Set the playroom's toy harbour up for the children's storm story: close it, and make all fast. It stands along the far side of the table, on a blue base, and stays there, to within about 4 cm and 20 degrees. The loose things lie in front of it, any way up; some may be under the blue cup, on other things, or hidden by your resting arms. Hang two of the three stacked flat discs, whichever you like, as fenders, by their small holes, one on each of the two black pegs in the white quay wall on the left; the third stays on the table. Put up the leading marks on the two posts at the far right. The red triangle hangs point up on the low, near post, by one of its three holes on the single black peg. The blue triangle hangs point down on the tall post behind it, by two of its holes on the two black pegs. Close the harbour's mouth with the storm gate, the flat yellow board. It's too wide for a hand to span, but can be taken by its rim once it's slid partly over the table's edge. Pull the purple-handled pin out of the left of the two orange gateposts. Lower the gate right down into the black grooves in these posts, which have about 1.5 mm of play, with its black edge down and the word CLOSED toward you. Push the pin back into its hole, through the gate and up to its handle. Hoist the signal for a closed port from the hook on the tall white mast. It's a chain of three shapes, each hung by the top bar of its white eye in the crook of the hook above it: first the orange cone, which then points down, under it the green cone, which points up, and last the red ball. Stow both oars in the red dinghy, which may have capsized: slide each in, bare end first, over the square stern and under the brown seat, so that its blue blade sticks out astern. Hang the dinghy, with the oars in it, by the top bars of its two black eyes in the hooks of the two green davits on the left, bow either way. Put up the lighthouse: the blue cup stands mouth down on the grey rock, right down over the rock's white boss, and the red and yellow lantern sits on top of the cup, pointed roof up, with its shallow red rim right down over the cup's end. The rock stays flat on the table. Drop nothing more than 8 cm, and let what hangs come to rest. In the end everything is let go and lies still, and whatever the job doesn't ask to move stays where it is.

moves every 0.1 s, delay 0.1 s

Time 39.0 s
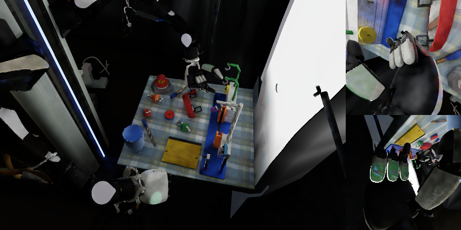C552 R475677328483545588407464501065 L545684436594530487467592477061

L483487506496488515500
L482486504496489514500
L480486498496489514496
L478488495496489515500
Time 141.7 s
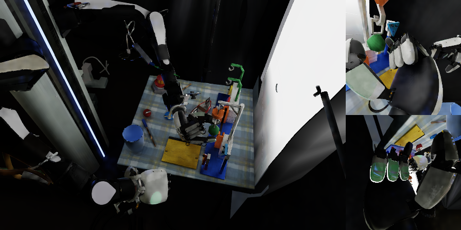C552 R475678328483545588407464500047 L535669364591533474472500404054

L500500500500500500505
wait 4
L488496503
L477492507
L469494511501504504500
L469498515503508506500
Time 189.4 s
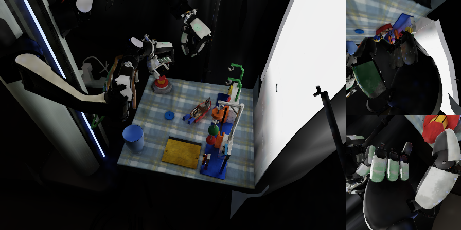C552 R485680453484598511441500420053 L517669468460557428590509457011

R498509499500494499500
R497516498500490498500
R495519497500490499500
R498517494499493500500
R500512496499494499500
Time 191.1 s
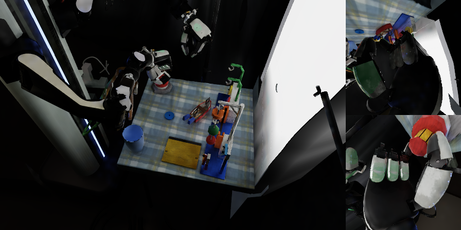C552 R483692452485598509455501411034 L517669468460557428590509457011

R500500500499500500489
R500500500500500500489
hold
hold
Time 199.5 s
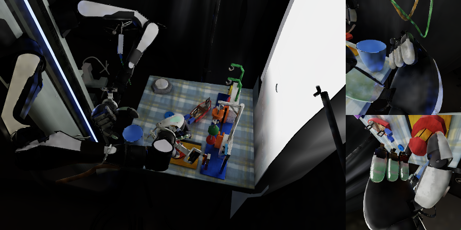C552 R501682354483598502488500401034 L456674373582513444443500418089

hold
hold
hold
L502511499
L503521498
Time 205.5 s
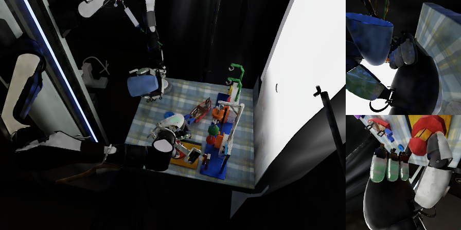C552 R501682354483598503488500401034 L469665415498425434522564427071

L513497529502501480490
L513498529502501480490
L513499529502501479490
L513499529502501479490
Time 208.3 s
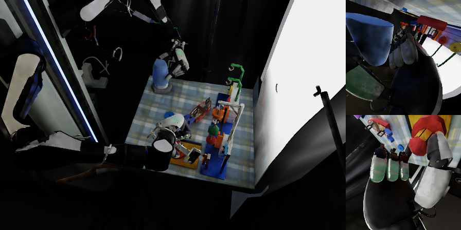C552 R501682354483598503488500401034 L485684453426484435566499425071

hold
L500503500
L501506500
L500507500
L500507499
L500508499
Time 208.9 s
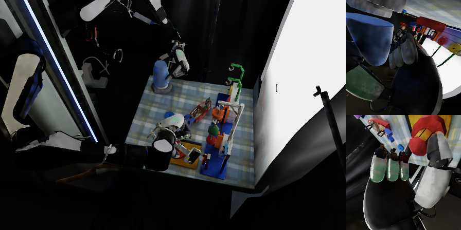C552 R501682354483598503488500401034 L486686453426484435566499425071

L500506500
L500506500
L500506500
L500507500
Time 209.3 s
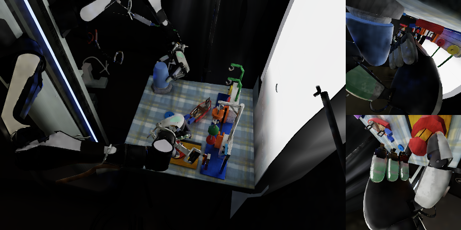C552 R501682354483598503488500401034 L486688453426484435566499425071

L500507500
L500507500
L500507500
L499505500
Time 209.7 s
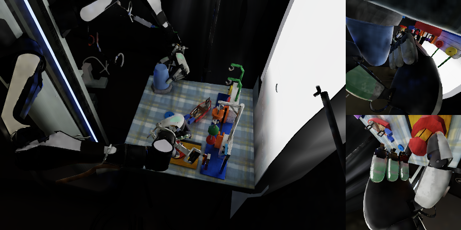C552 R501682354483598503488500401034 L486690453426484435566499425071

L499503499
L499502499
L499502499
L499502500
L499502500
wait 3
L500500500
L500500500500500500529
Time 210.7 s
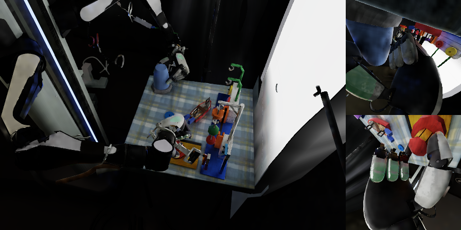C552 R501682354483598503488500401034 L486690453426484435566498425071

L500500500500500499529
L500500500500500499521
L500497501499501500513
L501497501500501500509
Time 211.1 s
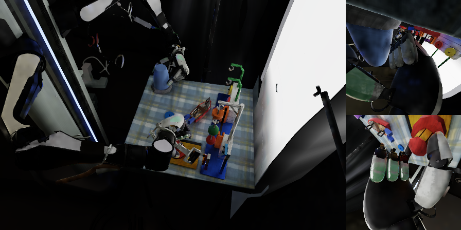C552 R501682354483598503488500401034 L486691453426484435566499425086

L501498500500500500506
L501499500500500500505
L500500500500500500505
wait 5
R498496514500498500490
R496493529500497500490
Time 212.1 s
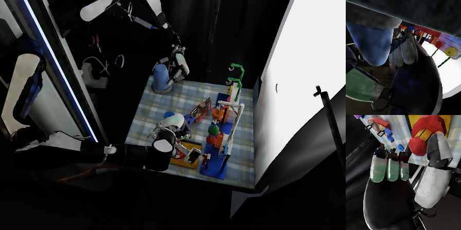C552 R501682355483598502488500401034 L486691453426484435566499425089

R495490539501495500490
R497494528501496499490
R498494527500496499490
R496493530499497500490
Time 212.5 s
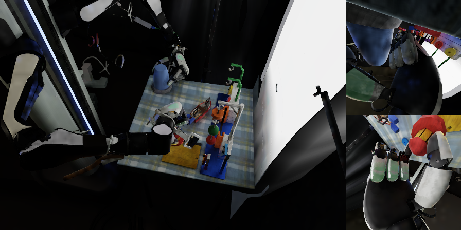C552 R500679366482598503493501400034 L486691453426484435566499425089

R496490537500496500490
R497493529501496499490
R497493528501496499490
R496493532500496500490
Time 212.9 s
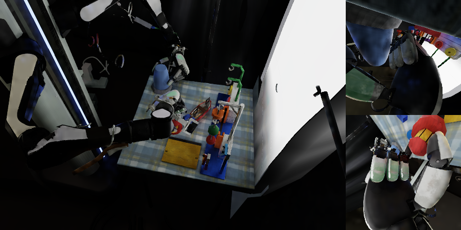C552 R498676378482598502497501400034 L486691453426484435566499425089

R495490537500496500490
R496493529500496499490
R496493529500496499490
R496493531500497500490
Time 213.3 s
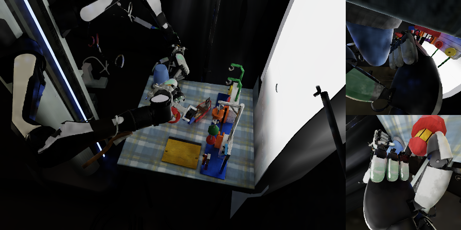C552 R496673388481598501501501400034 L486691453426484435566499425089

R496490537500496499490
R496493529501496499490
R495493530501496499490
R494493532500496500490
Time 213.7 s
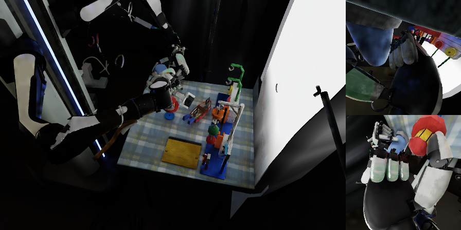C552 R494671400481598501504501400034 L486691453426484435566499425089

R495490538500496499490
R495492529500496499490
R495493529500496499490
R494492532500496499490
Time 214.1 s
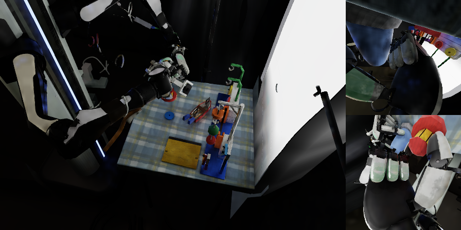C552 R492668411481598499508501400034 L486691453426484435566499425089

R495490538500496499490
R495493529501496499490
R494493530501496499490 L506497505
R494493532500497500490 L511494509
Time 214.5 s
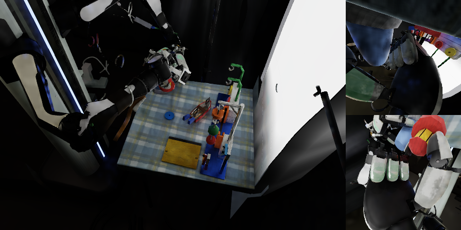C552 R490665421481598499512501401034 L486691453426483435566499425089

R494490539500496499490 L514493512
R495493529500496499490 L510495508
R495493529500496499490 L510496509
R495493532500497499490 L512494511
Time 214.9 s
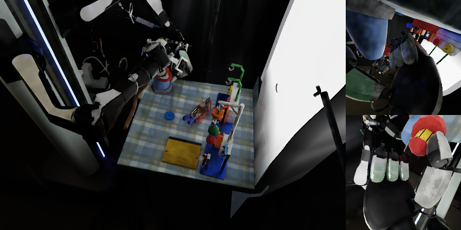C552 R487662432481598498516501401034 L490688456426484435566499425089

R496491538500497498490 L514493513
R495494529500497499490 L509496508
R494496529500496499490 L510492507502502495500
R494498533500497499490 L513487507504503493500
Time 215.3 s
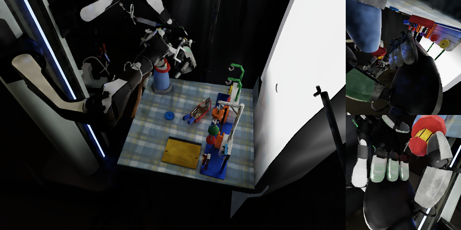C552 R485660444482598497520501402034 L494686460426485435566499425089

R497498527 L512487506504503494500
R496502520500497499490 L517480506505503491500
R498506512 L517478506507504490500
R500508508 L517477506506503490500
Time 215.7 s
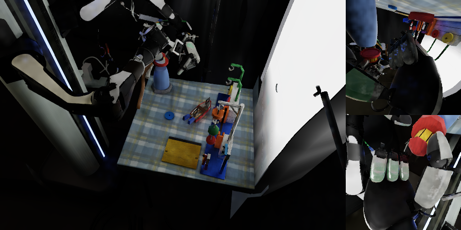C552 R483660451484599497523501403034 L498681462422495438562498422089

R501506504 L512484505504501494500
R501506502 L509488504503501495500
R502507501 L507490503503502495500
R502507500 L507489502503502495500
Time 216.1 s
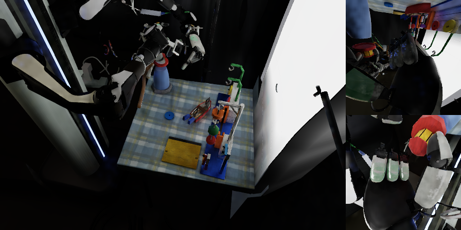C552 R483662453483599497523500403034 L503675464420506440560497420089

R501506500 L507489503503501496500
R502505500 L506491503502501496500
R502505500 L504492502502501497500
R501505500 L504493502502501497500
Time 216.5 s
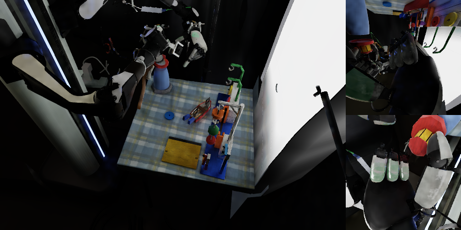C552 R483664453483599496523500403034 L505672465419513442558497418089

R502505500 L505492502502501497500
R502504500 L504494502
R501503500 L502497501
R502501500
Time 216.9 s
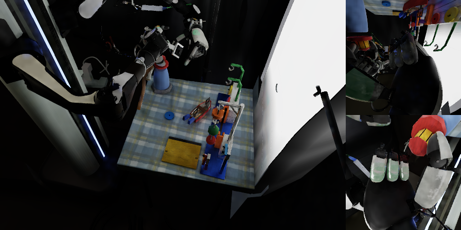C552 R483665453483599496523500403034 L506670465419515443557497418089

hold
hold
R501502500
R501501500
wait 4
R499502499
R498504498
R497506497
R496506497
R497504497
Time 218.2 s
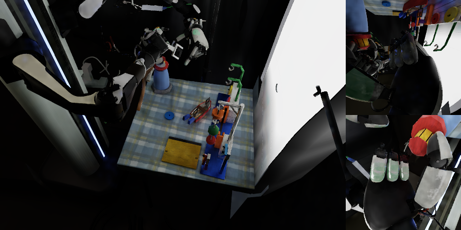C552 R483667453483599497523500403034 L506670465419515443557497418089

R499501498
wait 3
R500500498
R501501497
R501503498
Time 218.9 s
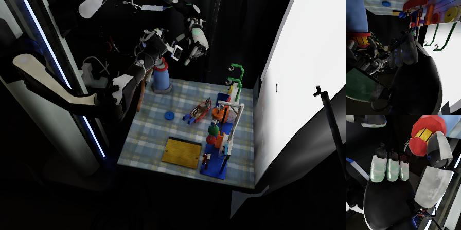C552 R483667452483599497523500403034 L506670465419515443557497418089

R500505499
R499507499
R500506500
R500504500
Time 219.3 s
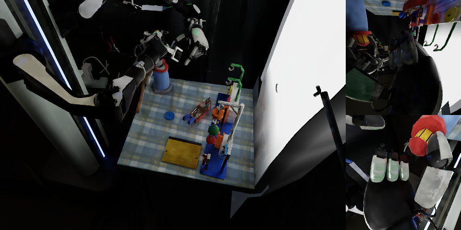C552 R483669452484599496523500403034 L506670465419515443557497418089

hold
hold
hold
R500501500500499500530
R499501500500499500530
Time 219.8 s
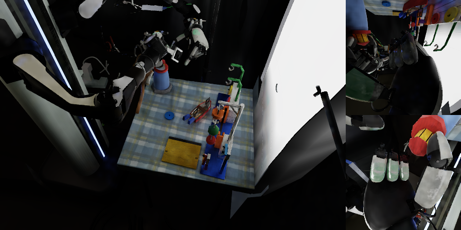C552 R483669452484599497523500403035 L506670465419515443557497418089

R499501500499500501521
R500500500499500500513
R501499500500500500509
R500499500500500500506
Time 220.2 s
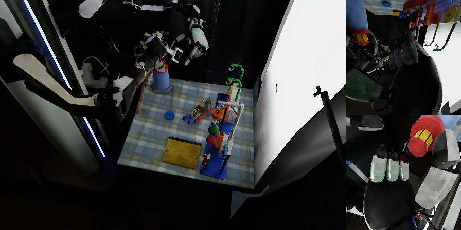C552 R483670452484599496523500403052 L506670465419515443557497418089

R500500500500500500505
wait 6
R500487500
R500475500
R501466500
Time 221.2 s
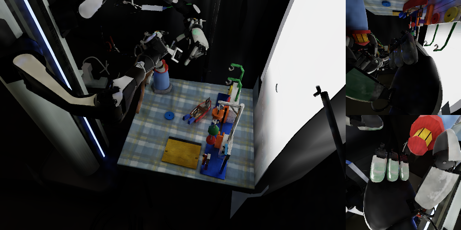C552 R483668451483598496523500403053 L506670465419515443557497418089

R501466500
R502476494506505501500
R504485489511509503500
R508495479513513505500
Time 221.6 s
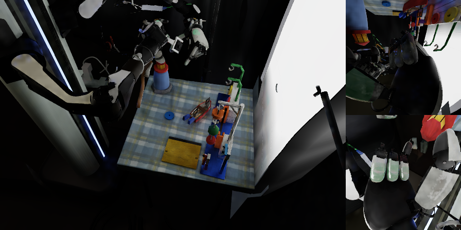C552 R483655451481598504519508402053 L506670465419515443557497418089

R512500473512516506500
R512506468512517507500
R512509465512517506500
R512514462510519507496
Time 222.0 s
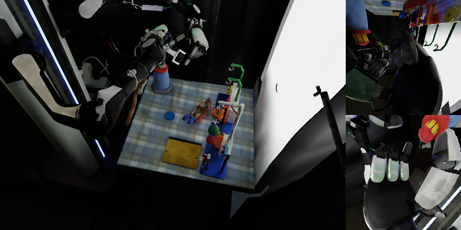C552 R487656442478594525499525403053 L506670465419515443557497418089

R512516462509519508500
R511517462509519508500
R510518462508519509500
R508519461507520509500
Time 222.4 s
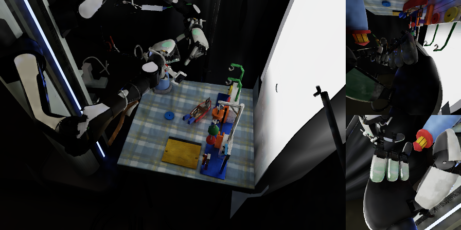C552 R492662430478588542475536410053 L506670465419515443557497418090

R508520462506520509500
R506520463506520510500
R506519465505520510500
R505518466505519510500
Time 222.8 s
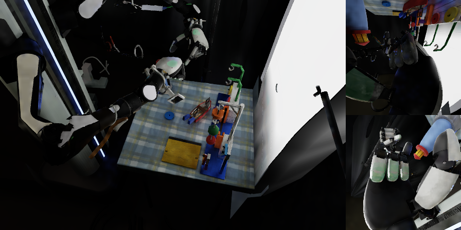C552 R496667419483583552453540421053 L506670465419515443557497418090

R505517468504519510500
R505516470504519510495
R504515472504519510495
R503515473504519510495
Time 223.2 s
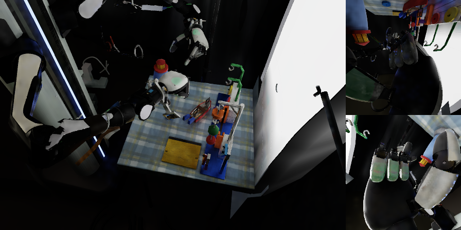C552 R500673407489579560430537438052 L506670465419515443557497418090

R503514475504519509500
R503513476503518509500
R502513478503518509500
R503512479502519509500
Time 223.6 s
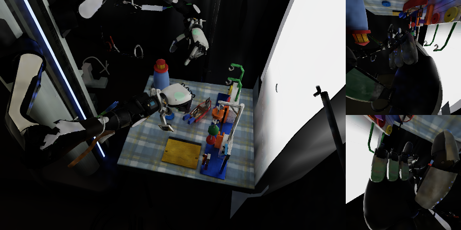C552 R503679395498577564412529462049 L506670465419515443557497418090

R503512481502519509500
R503511483503518509500
R504511484502518508500
R504512486501518509500
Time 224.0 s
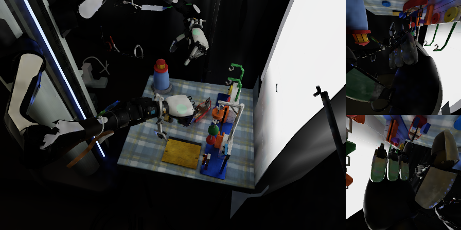C552 R505683387506576564403521484049 L506670465419515443557497418090

R504512489502518509500
R505512493502518509500
R507513492501518508500
R506512496501516508500
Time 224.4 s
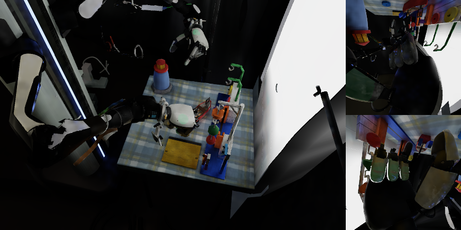C552 R506689381513578562401507512049 L506670465419515443557497418090

R505512498500513507500
R503507502501508504500
R502506504501503502500
R501507503
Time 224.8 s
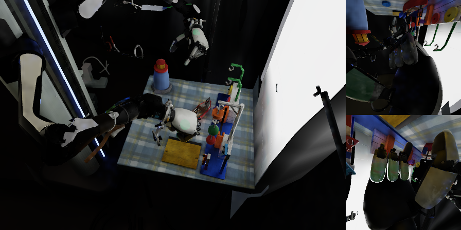C552 R507692380516578560403501524049 L506670465419515443557497418090

R500508501
R499509501
R499509501
R500510501
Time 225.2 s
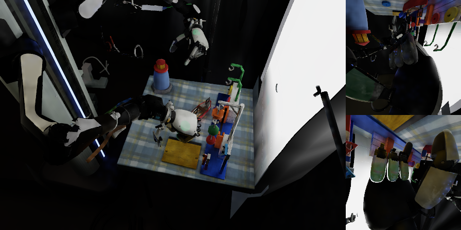C552 R508695380516578560403500525049 L506670465419515443557497418090

R500507501
R499504501
hold
hold
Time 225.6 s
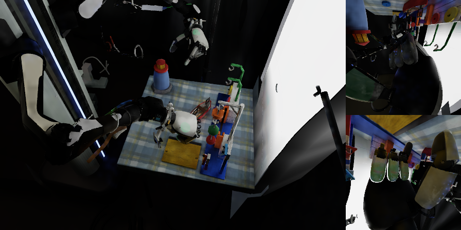C552 R508696380516578560403500525049 L506670465419515443557497418090

hold
R499508501500501501500
R498516500
R498518500
R498516500
R500508500
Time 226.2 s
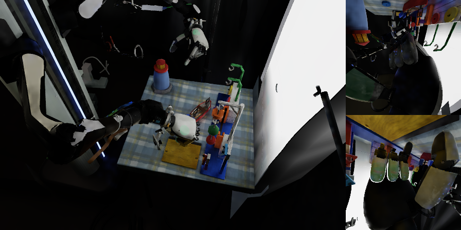C552 R507702380515578560403500525049 L506670465419515443557497418090

R500503500
R499501496
R498501492
R496501490
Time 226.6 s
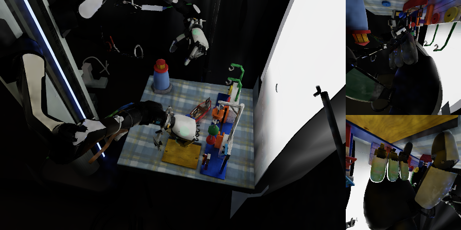C552 R507702380516578560403500525048 L506670465419515443557497418090

R494502489499498501500
R491502488499495501500
R488501488499492500500
R487501487498491500500
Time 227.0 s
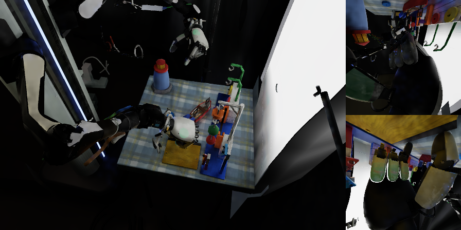C552 R506702378513577562402500520048 L506670465419515443557497418090

R486502486498491501500
R487502486498491501500
R486502485498491501500
R487502485498491501500
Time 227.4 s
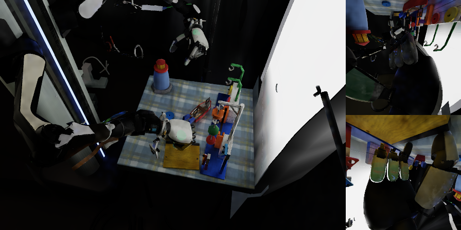C552 R502702375506577563400501508048 L506670465419515443557497418090

R487502484498491501500
R488502485498491501500
R489502484497491501500
R490502485497492501500
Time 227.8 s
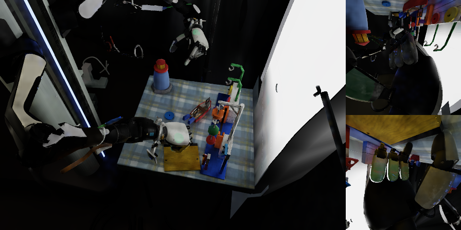C552 R497702373496577564400500494048 L506670465419515443557497418090

R492502485497493500500
R493502485497494500500
R493502484497494500500
R494502484497494500500
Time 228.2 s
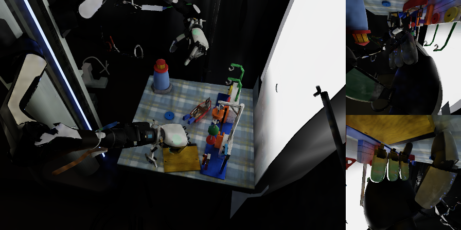C552 R494702370491576564401500485048 L506670465419515443557497418090

R495502484497494500500
R495502485497494500500
R495502485497494500500
R495502485497495500500
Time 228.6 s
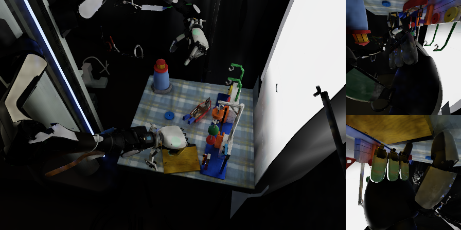C552 R493702368486576563403501478048 L506670465419515443557497418090

R495502484496495500500
R497502487497497500500
R499502489497499500500
R499502492
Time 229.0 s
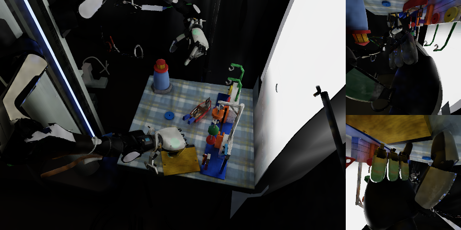C552 R491702366483577562404501472048 L506670465419515443557497418090

R499502492
R500502492
R500502492
R499502493
R499502493
R499502495
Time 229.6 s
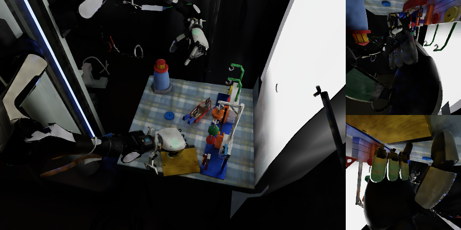C552 R491702365483577561404501472048 L506670465419515443557497418090

R499501498
R500501498
hold
R499501499
R499501499
hold
R499499505
R498498511
R502498512500503501500
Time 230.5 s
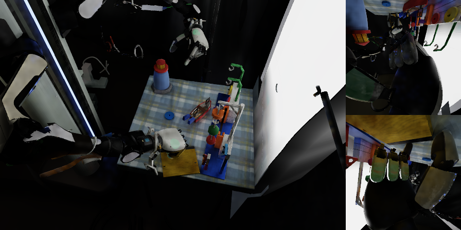C552 R491702365483579559404501472048 L506670465419515443557497418090

R506498512502505501500
R510498512503506501500
R514499509503507499500
R514499510503508499500
